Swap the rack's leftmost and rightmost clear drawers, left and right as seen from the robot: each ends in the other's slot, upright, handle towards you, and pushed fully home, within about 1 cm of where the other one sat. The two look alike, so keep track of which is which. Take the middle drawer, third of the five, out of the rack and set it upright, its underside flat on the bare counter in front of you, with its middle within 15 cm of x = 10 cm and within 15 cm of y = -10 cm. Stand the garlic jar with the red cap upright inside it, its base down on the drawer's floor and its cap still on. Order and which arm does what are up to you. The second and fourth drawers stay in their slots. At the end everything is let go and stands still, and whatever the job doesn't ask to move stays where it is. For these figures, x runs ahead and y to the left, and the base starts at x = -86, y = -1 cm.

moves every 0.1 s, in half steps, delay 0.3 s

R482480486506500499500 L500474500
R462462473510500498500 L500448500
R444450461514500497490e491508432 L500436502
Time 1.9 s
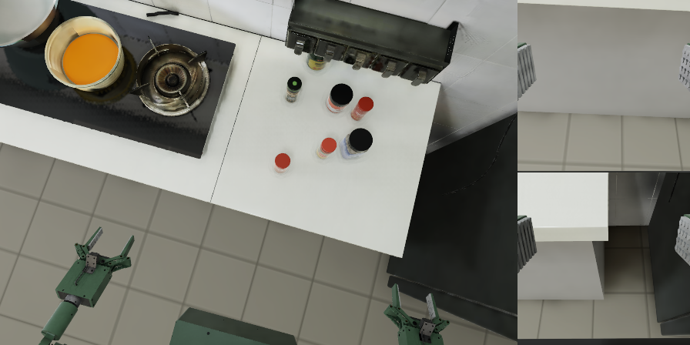C581 R601758215517566573596504474086e574715076 L398771253520565573597498476087e356717117 E500537

R434438451519500493490e489506418 L502432501
R430438446519500493485 L502432501
R426436447519500495494 L500432502
R424432445519500493491 L500430502
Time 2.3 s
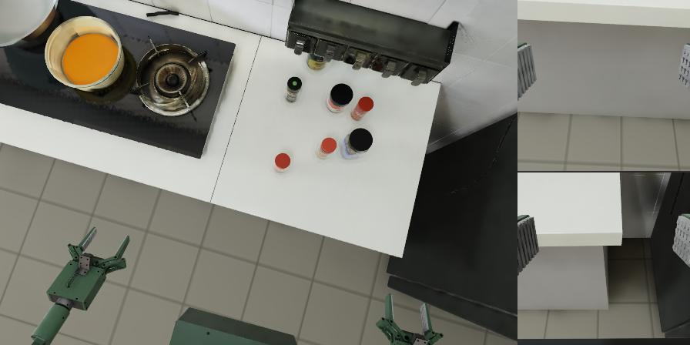C581 R592748209519558579597504474079e570716067 L398760253520565573597498476087e355717119 E500537

R425434443517500494494e438486419 L502430501
R426436447517500496490e440478420 L502430501
R426434445519500495494 L500430502
R426434445519500495489 L500430502
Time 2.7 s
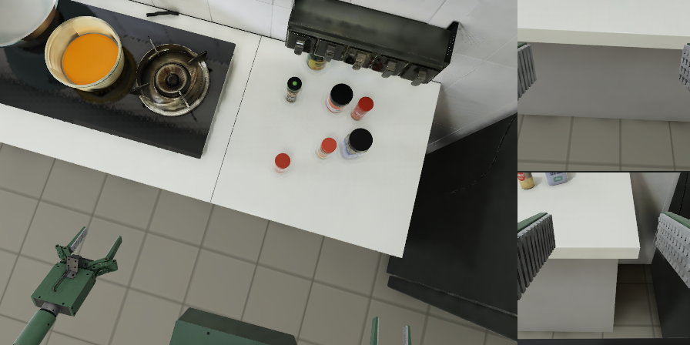C581 R574731196522543588597502475062e556714047 L398744253520565573597498476087e355717125 E500537

R428434444519500493494 L502428501
R430442446517500494491 L503434503
R433444449515500496495 L501442504
R446454460512500497493 L500466502
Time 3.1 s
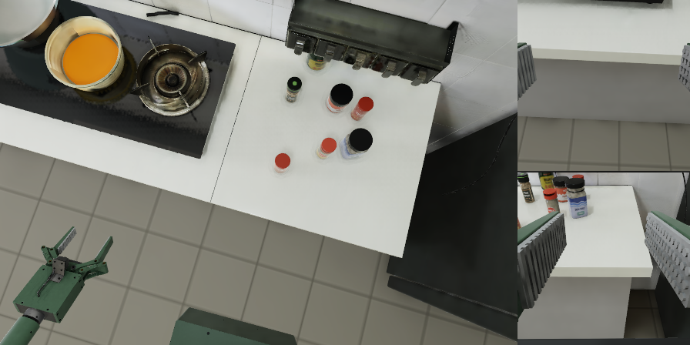C581 R560717186524529593597501475051e544708032 L398731252520566573597498476087e356716131 E500537

R461464471509500496500 L500490502
R480484487506498499500
R493498498
hold
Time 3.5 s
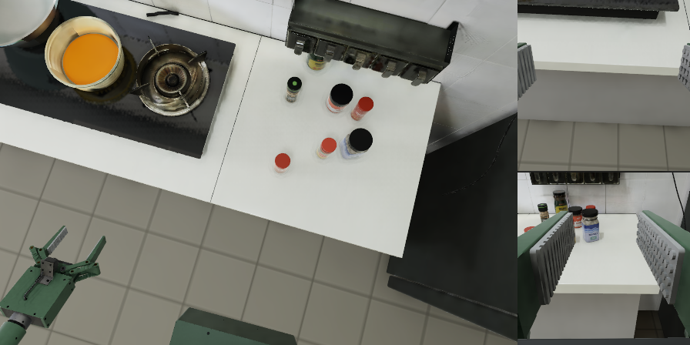C581 R547705176525517595597500474042e537700020 L398721253520565573597497476087e358714137 E500537

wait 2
B505501499
B509503499
B514504499
B517505499
B518506499
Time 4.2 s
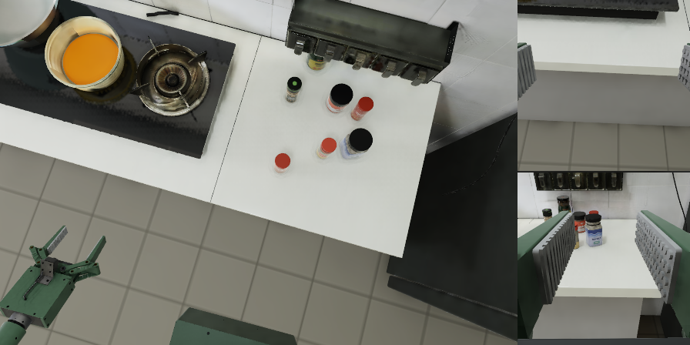C581 R546704175524516596597500475041e538700019 L398721253520565573597498476087e358714138 E500537

B519506499
B519506499
B519506499
B519506499
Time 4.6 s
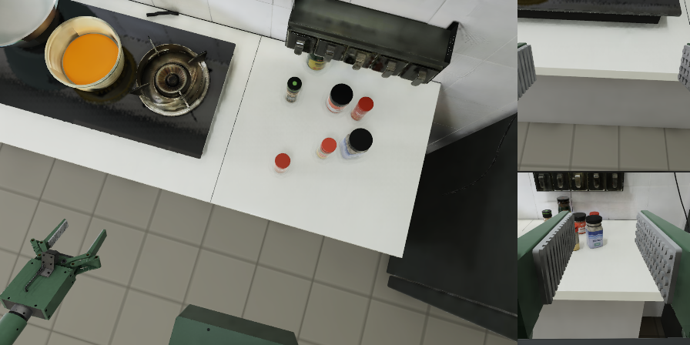C581 R546704180524516596597500475041e538700023 L398721257520565573597498476087e358714142 E500537

B519506499
B518506499
B518507499
B518507498
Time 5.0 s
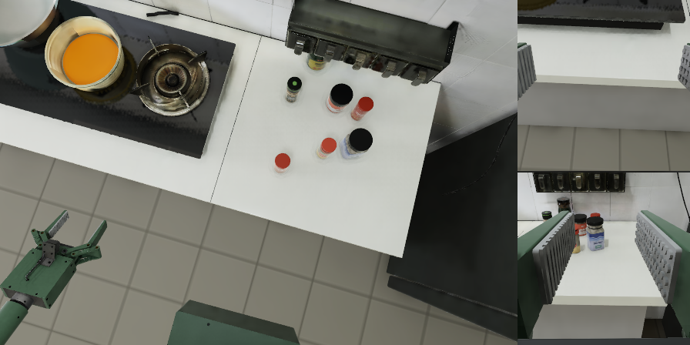C581 R546704185524516596597500475041e538700028 L398721263520565573597498476087e357714148 E500537

B519507498
B519506499
B519506499
B519506499
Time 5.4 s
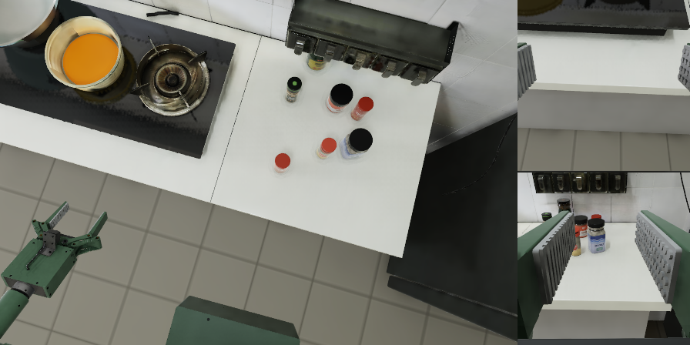C581 R545704190524516596597500475041e538700033 L398721268520565573597498476087e357714153 E500537

B519506499
B519506499
B518506499
B518506499
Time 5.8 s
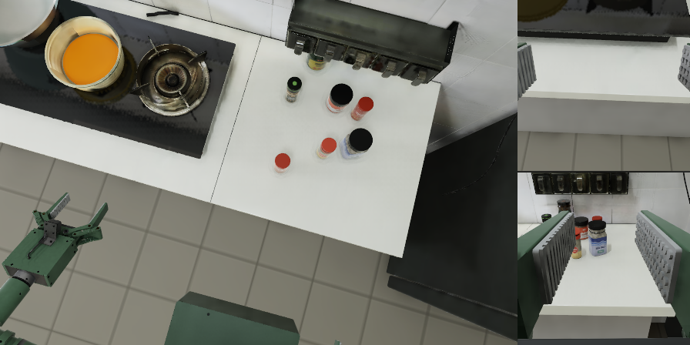C581 R545704194525516596597500475041e538700038 L398721273520565573597498475087e357714157 E500537

B518506499
B519506499
B519507499
B519507499
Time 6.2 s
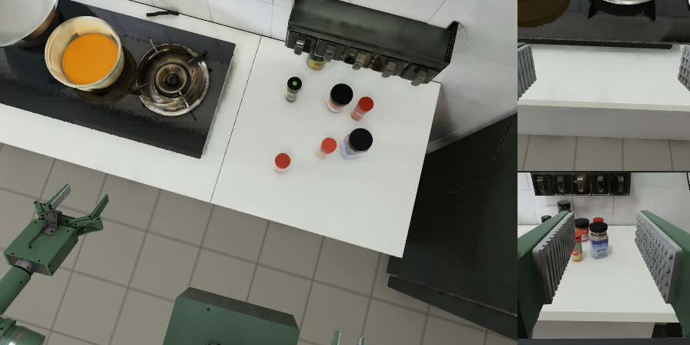C581 R545704199525516596597500475041e537700043 L398721278520565573597498475087e357714162 E500537

B519507498
B519506498
B518506499
B518506499
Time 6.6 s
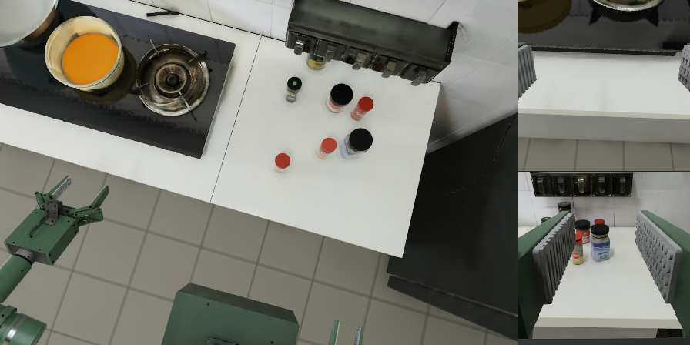C581 R545704205525516596597500475041e537700048 L398721284520565573597498475087e357714168 E500537

B518506499
B519506499
B519506499
B519506499
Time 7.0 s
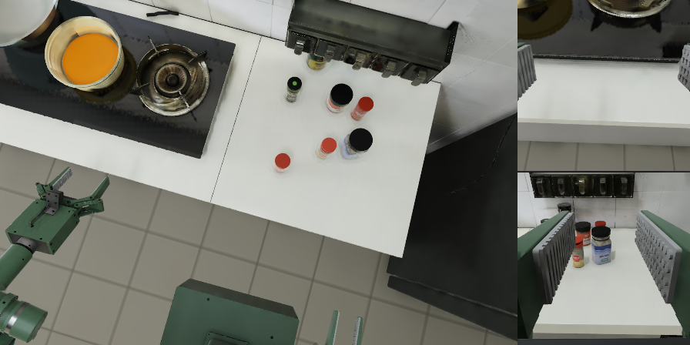C581 R545704210525516596597500475041e537700053 L398721289520565573597498475087e357714173 E500537

B519506499
B519507499
B518507499
B518507498
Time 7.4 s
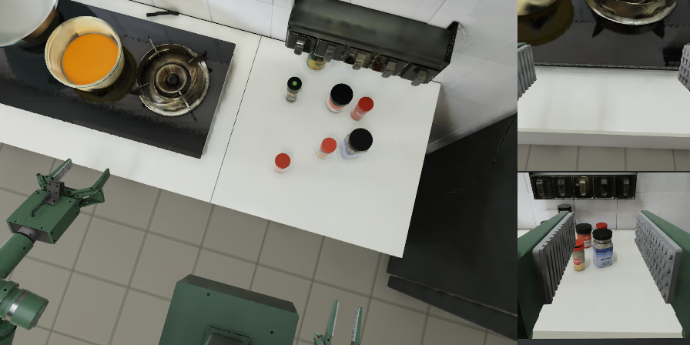C581 R545704214525516596597500475041e537700057 L398721293520565573597498475087e357714178 E500537

B518506498
B519506499
B519506499
B519506499
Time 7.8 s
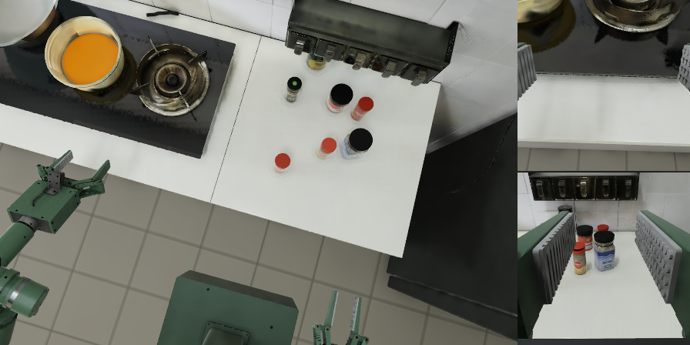C581 R545704219525516596597500475041e536700062 L398721298521565573597498475087e356714183 E500537

B519506499
B519506499
B519506499
B518507499
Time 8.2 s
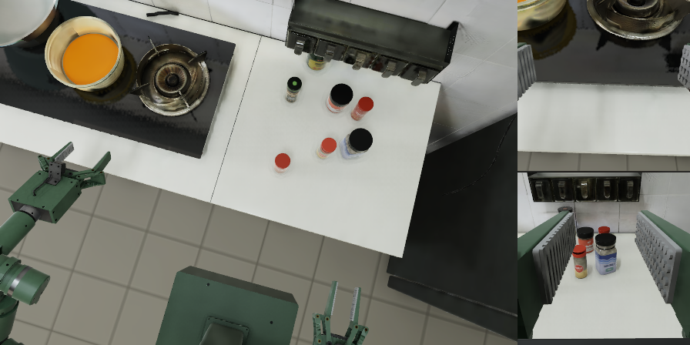C581 R545704225525516596597500475041e536700068 L398721304521565573597498475087e356714189 E500537

B518507499
B518507499
B519506499
B519506499
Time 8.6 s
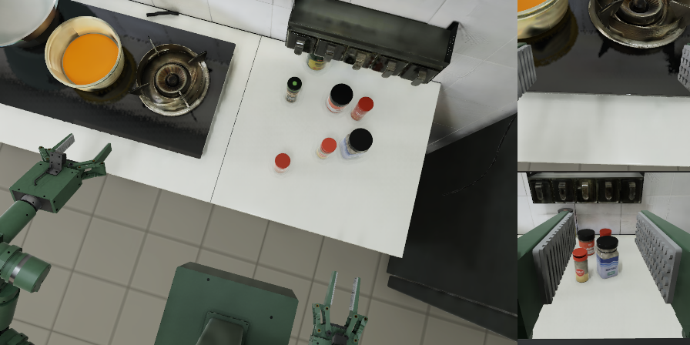C581 R545704229525516596597500474041e536700072 L398721308521565573597498475087e356714193 E500537

B519506499
B519506498
B519506498
B519506499
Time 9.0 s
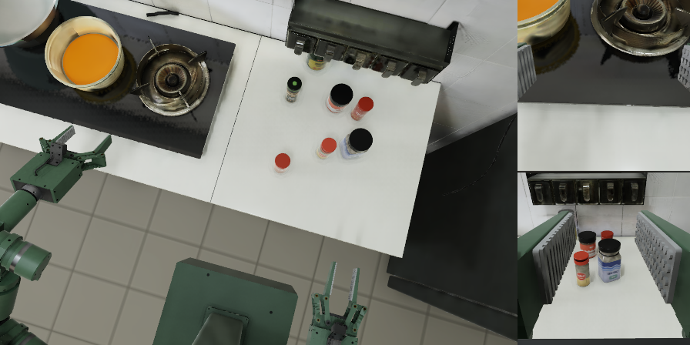C581 R545704234525516596597500474041e536700077 L398721313521565573597498475087e356714198 E500537

B518506499
B518506499
B518506499
B518507499
